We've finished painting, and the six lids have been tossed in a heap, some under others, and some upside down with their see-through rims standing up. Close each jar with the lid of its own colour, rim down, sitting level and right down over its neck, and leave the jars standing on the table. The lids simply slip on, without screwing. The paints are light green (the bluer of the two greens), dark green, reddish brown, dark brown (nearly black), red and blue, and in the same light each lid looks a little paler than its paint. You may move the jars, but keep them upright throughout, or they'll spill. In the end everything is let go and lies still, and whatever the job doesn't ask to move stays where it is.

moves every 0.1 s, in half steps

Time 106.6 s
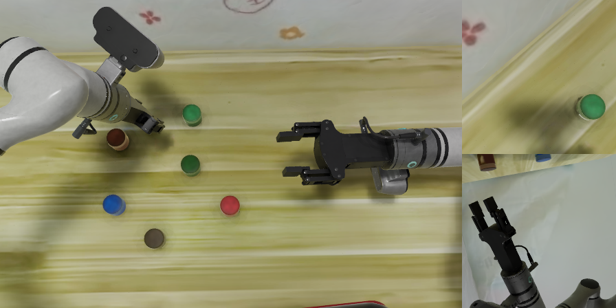C577 R519654286402480491512483402045e588645249 L467690311516597520575501434046e420607254

hold
hold
hold
hold
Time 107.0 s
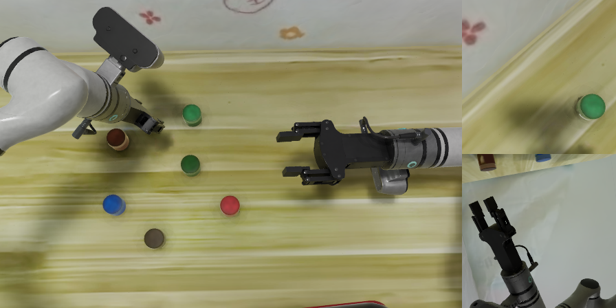C577 R519654286402480491512483402045e588645249 L467690311516597520575501434046e420607254

hold
hold
hold
hold
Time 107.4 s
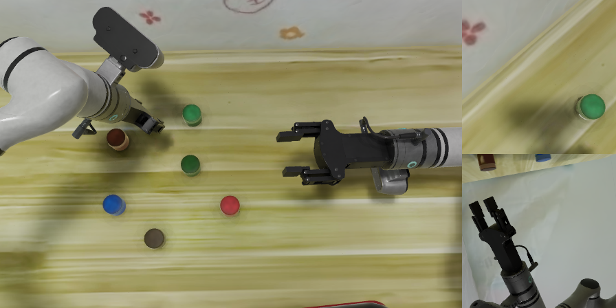C577 R519654286402480491512483402045e588645249 L467690311517597520575501434046e420607254

done
